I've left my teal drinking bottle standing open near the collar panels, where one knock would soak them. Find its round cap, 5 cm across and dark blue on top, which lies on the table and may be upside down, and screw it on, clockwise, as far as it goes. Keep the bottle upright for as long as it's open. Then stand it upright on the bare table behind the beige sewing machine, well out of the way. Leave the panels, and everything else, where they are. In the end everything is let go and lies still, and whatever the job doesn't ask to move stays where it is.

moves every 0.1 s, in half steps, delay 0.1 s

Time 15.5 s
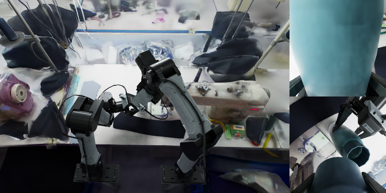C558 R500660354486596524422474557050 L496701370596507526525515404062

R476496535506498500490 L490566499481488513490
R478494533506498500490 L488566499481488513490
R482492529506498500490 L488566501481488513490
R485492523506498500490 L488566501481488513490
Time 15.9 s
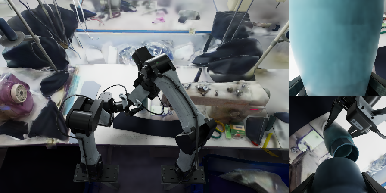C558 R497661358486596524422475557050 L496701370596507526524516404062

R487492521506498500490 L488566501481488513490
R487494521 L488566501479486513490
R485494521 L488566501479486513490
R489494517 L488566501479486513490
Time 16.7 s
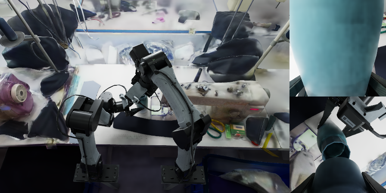C558 R495661361486596524422475557050 L496701370596507525524517404062

R494490508 L488566501479486513490
R494494506 L488566501479486513490
R496498504 L488566501479486513490
R498500504 L488566501479486511490
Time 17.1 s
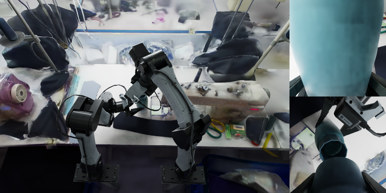C558 R495660361486596525421474556050 L496701370596507525524517404062

R498500504 L488566501479486511490
R498498504 L488566501479486513490
R498498504 L488566501477486513490
L488566501477486513490
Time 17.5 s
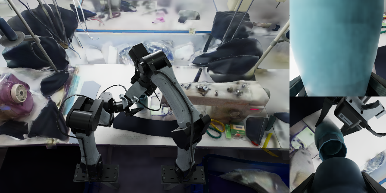C558 R495660362487596526421474556050 L496701370596507525524517404062

L488566501477486513490
L488566501477486513490
L490536501475486513490
L492512500475486513490
L492498500475486513490
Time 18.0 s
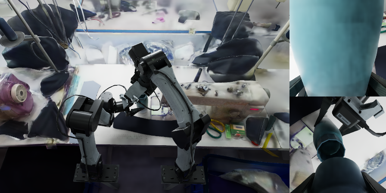C558 R494660362486596526421474556050 L496701371595511529527514405062

L484488495478490509490
L481476487486496505490
L483470487494498502490
L485470489
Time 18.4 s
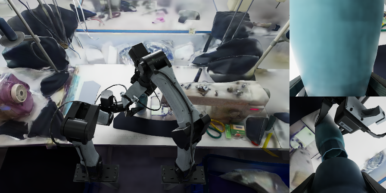C558 R494660362486596526421474556050 L495701370594518530530505405062

L486472495508500500490
R498508500496500498490 L488478497510502497490
R496514502494500496490 L490484497512502497490
R498514502494500496490 L492484496512502497490
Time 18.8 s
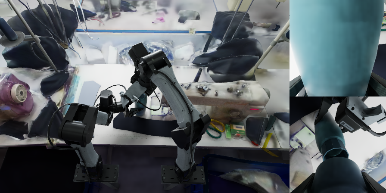C558 R494660363486596526421474556050 L494701369593519530530503405062

R500518498494500496490 L494490496512502497490
R500518496494500496490 L494494498510502497490
R500516496494500496490 L494496498510502497490
R500522496492500494490 L492500498508502498490
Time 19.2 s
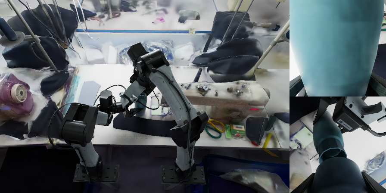C558 R494662364487596525421475556050 L494701369594518530529505405062

R498526498490500493490 L492504498506500500490
R498524498490500495490 L492506498
R500516494492500494490 L492506498
R504508492 L492506498
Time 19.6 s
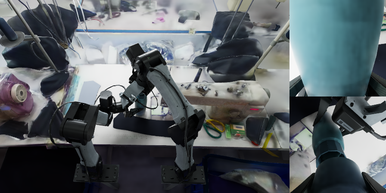C558 R493665365489597522421478557050 L494701369594516529528507404062

R503502490 L490506499
R503502490 L490506499
R504502492 L492506500
R504502492 L492506500
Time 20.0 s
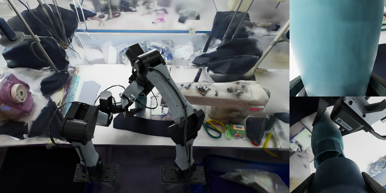C558 R493665365489597522420478557050 L494701369594516530529508404062

R504504492 L494506500
R504504494 L494506500
R502504496 L496506500
R502504498 L498506500
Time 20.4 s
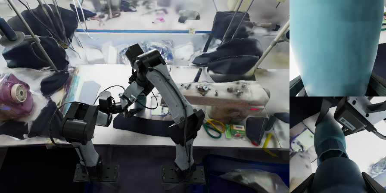C558 R493665364490597521420479557050 L493701369594516530528509405062

L498506500
L500504500
L500504500
L500504500
L500504500
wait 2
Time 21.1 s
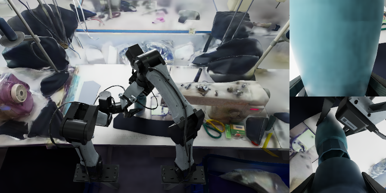C558 R493665364490597520420480557050 L493701369594516529528509405062

L500504500
L500504500
hold
R500506500
R502510500498500498490
R502510500
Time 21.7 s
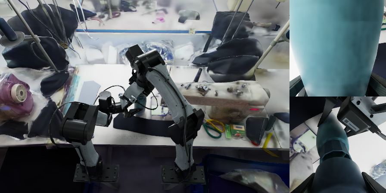C558 R493667363492598518420483557050 L493701369594516529528509405062

R500506504498500500490
R498512504498500498490
R498510506
R498516506496500498490
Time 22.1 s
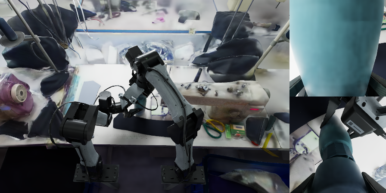C558 R494668363492598517420484557050 L493701369594516529528509405062

R496518508496500498490
R496518508
R496520508496500498490
R496518508496500498490
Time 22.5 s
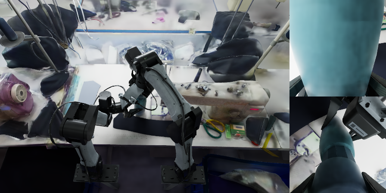C558 R493670363493599516420485558050 L493701369594516529528509405062

R497516510
R496520506494500496490
R498520506494500496490
R498516506
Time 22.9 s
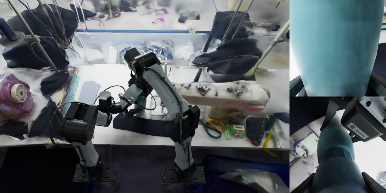C558 R493673364495599513419488558050 L493701369594516529528509405062

R498514504496500498490
R498514504
R498516504496500500490
R498520506
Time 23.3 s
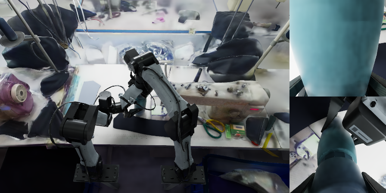C558 R493675364496599512419490558050 L493701369594516529528509405062

R498520506
R496518506
R500500500500500500490
R500500500
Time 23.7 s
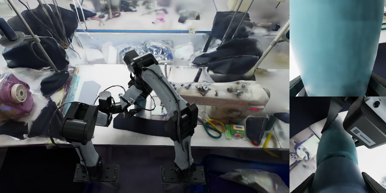C558 R493676364496599511419490558050 L493701368594516529528509404062

hold
hold
hold
R500502502
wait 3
R498512504
R498516504
R498518504498536504490
R500518502494572508490
R500520502493600512490
R500520502491616513490
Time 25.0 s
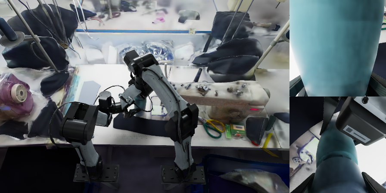C558 R493676364496599512441488580050 L493701368594516529528509404062

R500520502489624515490
R500522502489630515490
R500522504489632515490
R500522504489632515490
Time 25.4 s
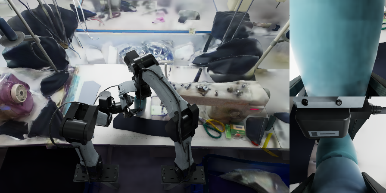C558 R493676365495599511489488599050 L493701368594516529528510404062

R500522504489632515490
R498522504489632515490
R498520504489630515490
R498518504491630517490
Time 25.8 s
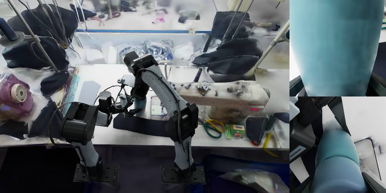C558 R493678365495599510556494582050 L493701368594516529528510404062

R498518504491630517490
R498520504491632517490
R498520504491632517490
R498516502489632517490
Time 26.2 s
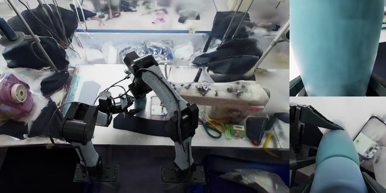C558 R494678365495599510591500541050 L493701368594516529528510404062

R498514502489632517490
R498516502489634517490
R496518502489634517490
R496520502489636519490
